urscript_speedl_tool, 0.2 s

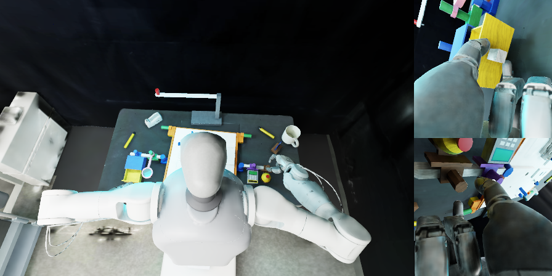R 350 1163 454, -38 92 11, -45 -8 -89, 36, tips -49 -74 200, -45 -120 200, -24 -78 97, -3 -79 92, 16 -86 81. L -416 1233 367, 82 19 54, -32 93 16, 33, tips -47 77 195, -45 119 195, -24 80 99, -4 81 93, 14 86 82. Camera 1281, 1 88 47, 100 -1 0

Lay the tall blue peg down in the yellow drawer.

speedl(in_tool([0.000, 0.000, 0.000, 0.00, 0.00, 0.00]), a=5) # right
rq_move(151) # right
set_thumb([0.000, 0.000, 0.000]) # right
set_index([0.000, 0.000, 0.000]) # right
set_middle([0.000, 0.000, 0.000]) # right
set_ring([0.000, 0.000, 0.000]) # right
set_little([0.000, 0.000, 0.000]) # right
speedl(in_tool([0.025, -0.031, -0.100, 0.00, 0.00, 0.00]), a=5) # left
rq_move(160) # left
set_thumb([0.000, 0.000, 0.000]) # left
set_index([0.000, 0.000, 0.000]) # left
set_middle([0.000, 0.000, 0.000]) # left
set_ring([0.000, 0.000, 0.000]) # left
set_little([0.000, 0.000, 0.000]) # left
